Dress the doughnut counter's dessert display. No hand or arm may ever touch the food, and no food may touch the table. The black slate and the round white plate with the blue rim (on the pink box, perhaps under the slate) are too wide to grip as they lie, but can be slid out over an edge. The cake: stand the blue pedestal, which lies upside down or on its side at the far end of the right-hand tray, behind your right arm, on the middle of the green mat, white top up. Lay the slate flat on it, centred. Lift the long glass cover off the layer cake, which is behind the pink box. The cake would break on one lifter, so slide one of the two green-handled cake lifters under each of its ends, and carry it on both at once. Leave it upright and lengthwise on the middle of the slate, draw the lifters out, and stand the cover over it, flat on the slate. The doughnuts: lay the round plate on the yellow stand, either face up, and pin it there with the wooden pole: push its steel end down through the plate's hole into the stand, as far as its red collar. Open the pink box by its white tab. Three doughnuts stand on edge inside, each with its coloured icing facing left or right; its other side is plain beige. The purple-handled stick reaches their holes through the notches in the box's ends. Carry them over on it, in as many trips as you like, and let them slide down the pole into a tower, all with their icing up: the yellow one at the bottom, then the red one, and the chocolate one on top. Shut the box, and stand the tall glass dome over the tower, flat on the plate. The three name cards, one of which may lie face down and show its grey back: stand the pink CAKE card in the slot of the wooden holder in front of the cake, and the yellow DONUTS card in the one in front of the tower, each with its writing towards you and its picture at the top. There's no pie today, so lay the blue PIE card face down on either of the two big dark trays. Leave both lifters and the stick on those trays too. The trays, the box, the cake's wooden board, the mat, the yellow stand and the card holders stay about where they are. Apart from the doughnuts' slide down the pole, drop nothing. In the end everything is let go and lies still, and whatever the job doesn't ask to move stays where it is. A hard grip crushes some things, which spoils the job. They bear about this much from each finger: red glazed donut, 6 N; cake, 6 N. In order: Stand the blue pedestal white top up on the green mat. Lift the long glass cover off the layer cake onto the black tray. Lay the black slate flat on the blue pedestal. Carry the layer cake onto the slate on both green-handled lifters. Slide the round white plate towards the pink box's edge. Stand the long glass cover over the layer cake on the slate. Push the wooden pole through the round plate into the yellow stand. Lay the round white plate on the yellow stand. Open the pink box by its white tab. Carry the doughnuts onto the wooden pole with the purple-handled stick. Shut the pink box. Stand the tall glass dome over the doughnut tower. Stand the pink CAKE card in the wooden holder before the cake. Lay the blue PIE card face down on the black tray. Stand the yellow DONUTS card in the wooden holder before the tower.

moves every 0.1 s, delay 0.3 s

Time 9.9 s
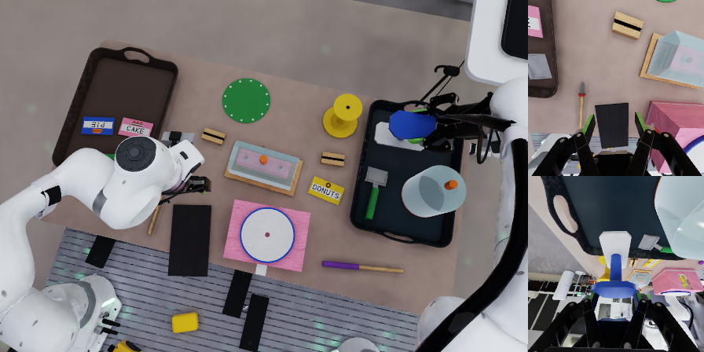C577 R591719331436575517483508402071e584639216 L451740293509600498600491498082e373625212

R480487493511496501490 L515493506498501488500
R477484491514494502490 L519491507497502485500
R479486491510496502490 L514492507498502488500
R480489490511496502490 L514492507498502488500
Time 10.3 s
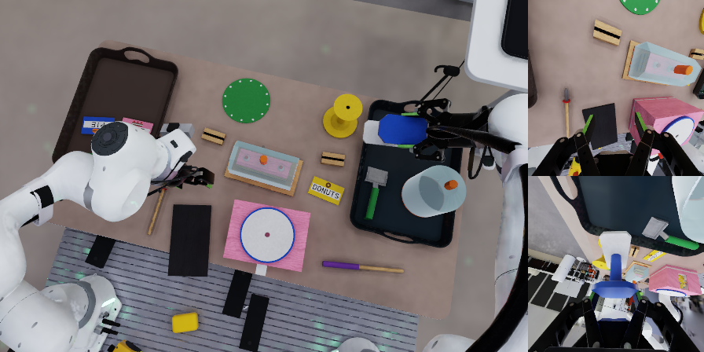C577 R582712327432569525491525404071e581633204 L457736296528596495596471497082e371625213

R475491490515494502490 L521488508497501484500
R481494492510497502490 L514493507498501489500
R483497491509497501490 L513495507498502490500
R477498491514494502490 L520488507497502485500
